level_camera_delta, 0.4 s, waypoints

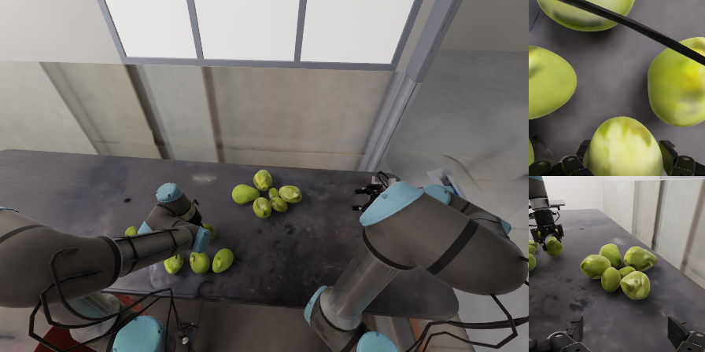R 374 757 611, -81 47 34, 38 -1 92, 87. L -249 903 537, 22 97 8, -56 6 83, 74. Camera 949, 1 71 70, 100 -1 0

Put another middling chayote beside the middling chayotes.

R500500500 L500501500500500500465
